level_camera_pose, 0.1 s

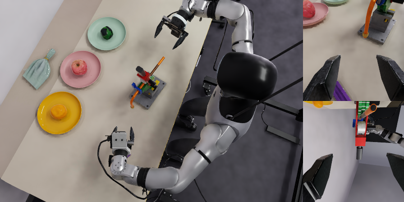R 54 756 477, -56 22 -80, 82 2 -57, 80. L -107 860 152, 1 45 89, 100 1 -2, 52. Camera 972, 0 96 30, 100 0 0
R514689369444522420582502443080 L473715288501545589600501498052

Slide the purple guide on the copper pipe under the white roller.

R514689369444522420582502443081 L473719280486542589599499516052
